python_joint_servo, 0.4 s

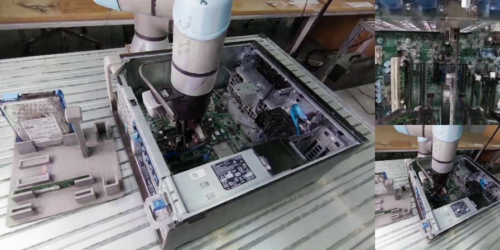R joints 61 -86 123 -126 -87 -121, 456 -77 76, 0 6 -100, -100 -4 -1, 32. Camera 723 -266 494, -55 38 -74, 42 89 16
arm.servo_j([1.072, -1.494, 2.150, -2.207, -1.510, -2.106])
arm.gripper.move(0.032)

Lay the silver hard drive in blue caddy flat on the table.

arm.servo_j([1.072, -1.554, 2.096, -2.093, -1.512, -2.106])
arm.gripper.move(0.048)
